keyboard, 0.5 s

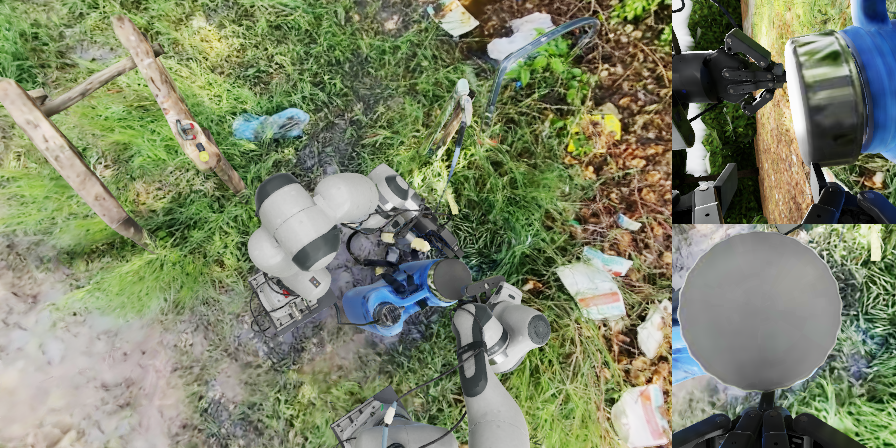R 383 1367 149, -23 93 28, 94 14 31, 0. L 360 1311 289, 70 25 -67, -14 97 21, 65. Camera 1780, 0 96 28, 100 0 0

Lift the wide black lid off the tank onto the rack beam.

R> r1 s1 x1 L> r2 s1
